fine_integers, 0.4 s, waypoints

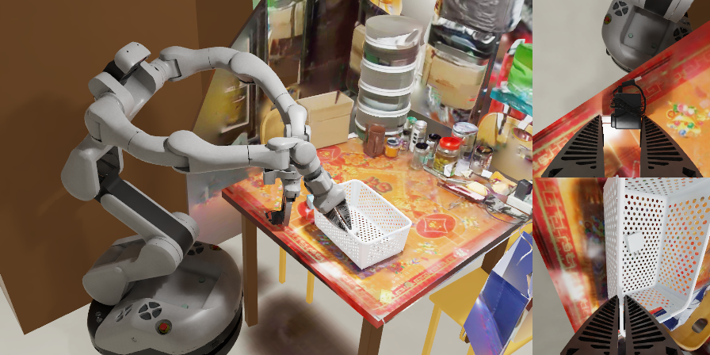R 780 -67 134, 46 17 -87, 58 69 44, 8. L 539 34 36, -8 -5 -100, -41 91 -2, 64. Camera 987 -1404 1236, -28 78 -56, 94 34 0
77975,-6746,13366,9982,25303,4700,763,53935,3409,3637,6322,-29897,554,6361

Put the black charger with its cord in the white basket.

77976,-6746,13364,9979,25299,4718,0,58097,2815,13821,12405,-27663,3879,2254
